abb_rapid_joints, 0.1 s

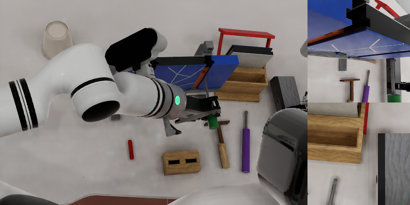R joints 39 69 34 86 75 -60 -141, 290 -298 53, 1 0 -100, 3 -100 0, 52. L joints -35 -90 138 110 -53 -42 -77, 263 -52 178, 17 -69 -70, 3 -71 70, 17. Camera -2 201 860, 38 -20 -90, -8 -98 18
T_ROB_R: MoveAbsJ [39.0,69.4,33.7,86.2,74.8,-60.0,-140.7], vmax, fine, tool0;
T_ROB_R: g_MoveTo 52.0;
T_ROB_L: MoveAbsJ [-34.7,-90.4,138.0,110.4,-53.4,-41.6,-77.4], vmax, fine, tool0;
T_ROB_L: g_MoveTo 16.5;

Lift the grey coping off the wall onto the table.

T_ROB_R: MoveAbsJ [39.0,70.3,32.2,85.5,74.2,-58.5,-138.8], vmax, fine, tool0;
T_ROB_R: g_MoveTo 10.3;
T_ROB_L: g_MoveTo 0.0;
